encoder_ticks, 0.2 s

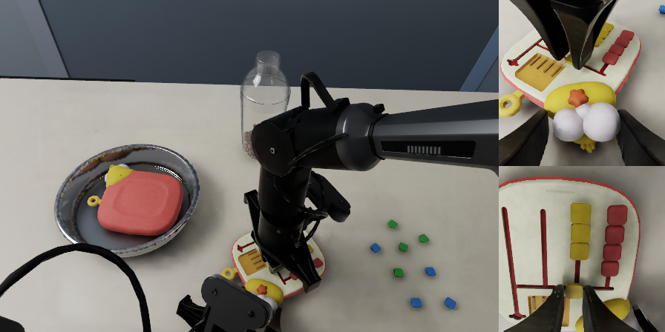R joints 49 116 -74 6 60 101, 244 -46 37, -4 0 -100, -87 -50 3, 13. L joints -81 121 -35 -63 -52 8, 181 -22 23, 75 -41 -52, -48 -88 1, 54. Camera 0 7 509, 68 -2 -73, 3 -100 4
2602,3369,1210,2121,2726,3199,13,1123,3424,1654,1327,1456,2136,54

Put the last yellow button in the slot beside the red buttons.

2582,3362,1222,2129,2722,3182,0,1121,3423,1654,1332,1459,2138,13
